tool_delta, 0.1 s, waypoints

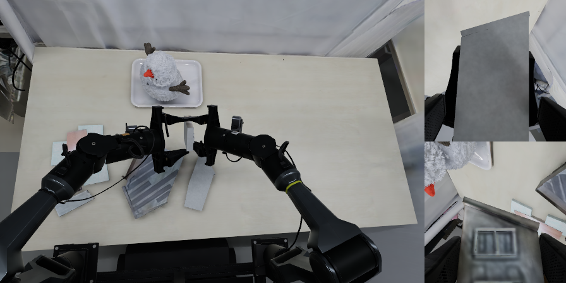R 27 660 205, -73 58 37, 2 55 -83, 63. L 2 618 177, 81 48 33, -3 -53 85, 81. Camera 871, 12 96 26, 99 -13 0

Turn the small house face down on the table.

R500500500500500499459 L501501502499501501491
